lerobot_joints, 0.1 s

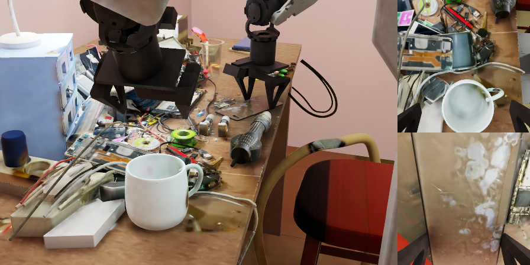R joints -50 -73 92 111 -34 -54 21, 376 -348 14, 1 -1 -100, 88 -48 2, 72. L joints 81 70 -111 -121 42 28 30, 415 162 171, 5 -53 -85, -100 -8 -1, 89. Camera 124 810 439, 30 -87 -40, -94 -33 0
{"right_j1.pos": -49.6, "right_j2.pos": -73.4, "right_j3.pos": 92.2, "right_j4.pos": 110.9, "right_j5.pos": -34.1, "right_j6.pos": -54.5, "right_j7.pos": 21.2, "right_grip.pos": 79, "left_j1.pos": 80.7, "left_j2.pos": 70.1, "left_j3.pos": -111.0, "left_j4.pos": -121.1, "left_j5.pos": 41.7, "left_j6.pos": 27.9, "left_j7.pos": 30.4, "left_grip.pos": 99}

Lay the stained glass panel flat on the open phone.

{"right_j1.pos": -62.7, "right_j2.pos": -74.9, "right_j3.pos": 104.5, "right_j4.pos": 113.5, "right_j5.pos": -39.4, "right_j6.pos": -54.5, "right_j7.pos": 19.8, "right_grip.pos": 67, "left_j1.pos": 80.7, "left_j2.pos": 70.1, "left_j3.pos": -111.0, "left_j4.pos": -121.1, "left_j5.pos": 41.7, "left_j6.pos": 27.9, "left_j7.pos": 30.4, "left_grip.pos": 99}
